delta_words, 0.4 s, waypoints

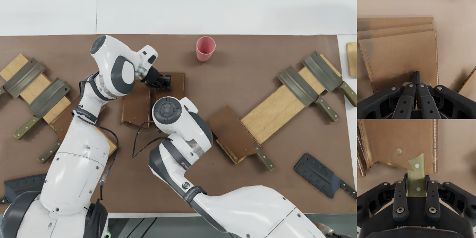R -18 796 56, 2 100 -4, 100 -2 -7, 34. L -42 814 231, 57 81 -15, 82 -57 -1, 0. Camera 860, 0 99 12, 100 0 0

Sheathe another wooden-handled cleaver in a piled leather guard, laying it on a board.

R right 1 away 2 tipaway 0 close 34 L left 1 up 23 tipaway 0 open 1
